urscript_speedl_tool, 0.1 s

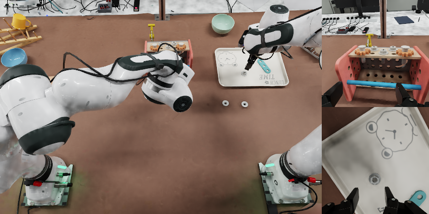R 440 958 713, 0 100 1, 48 -1 88, 50. L 8 855 636, -14 51 85, 99 7 12, 89. Camera 1049, -2 90 44, 100 2 0

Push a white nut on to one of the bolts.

speedl(in_tool([0.000, 0.000, 0.000, 0.00, 0.00, 0.00]), a=5) # right
rq_move(114) # right
speedl(in_tool([0.009, 0.011, 0.029, -0.04, 0.06, -0.05]), a=5) # left
rq_move(0) # left
